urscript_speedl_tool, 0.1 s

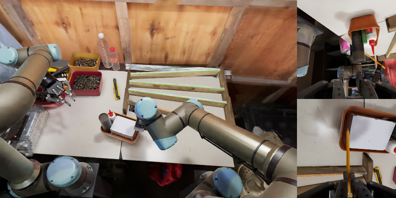R -29 808 427, -9 90 43, -97 -18 18, 6. L -372 749 453, 75 41 -52, 59 -4 81, 26. Camera 1007, 1 85 53, 100 -1 0

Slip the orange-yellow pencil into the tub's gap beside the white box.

speedl(in_tool([0.022, 0.007, 0.063, 0.00, 0.00, 0.00]), a=5) # right
rq_move(255) # right
speedl(in_tool([0.000, 0.000, 0.000, 0.00, 0.00, 0.00]), a=5) # left
rq_move(180) # left
